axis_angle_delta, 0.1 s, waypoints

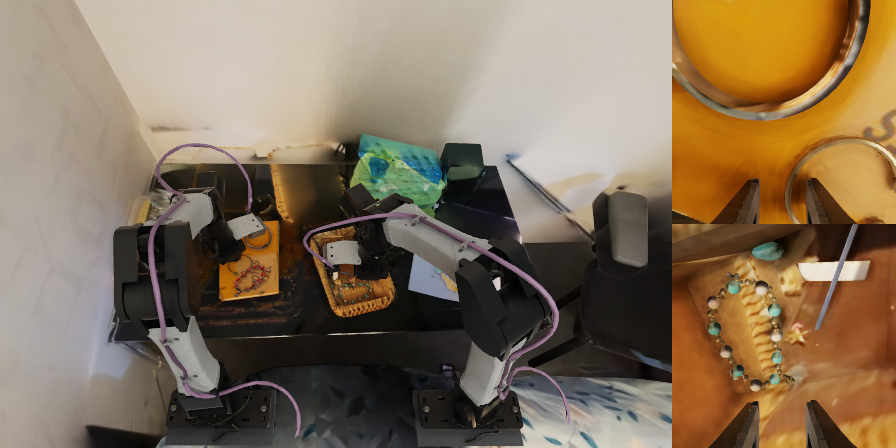R 277 -42 77, 0 11 -99, 100 5 0, 21. L 340 267 34, 6 -8 -99, -80 -60 0, 21. Camera -89 30 893, 52 -1 -86, 0 -100 1

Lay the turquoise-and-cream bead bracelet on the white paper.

right position: 0.0 1.1 -1.9; rotation: 0.21 0.27 0.94 2.3; gripper: 2.1
left position: -0.1 -0.1 -0.5; rotation: -0.49 0.81 -0.31 0.8; gripper: 2.2
